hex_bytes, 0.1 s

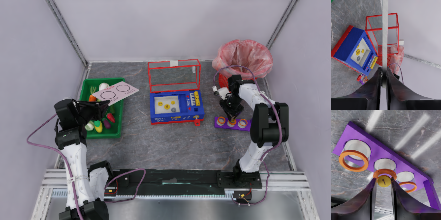R 318 891 453, -4 100 2, 84 2 54, 21. L -267 680 425, 23 42 88, 12 -91 40, 6. Camera 949, -2 87 49, 100 3 0

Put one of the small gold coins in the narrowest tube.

8047FD803800800800D35800800800800800800FFF
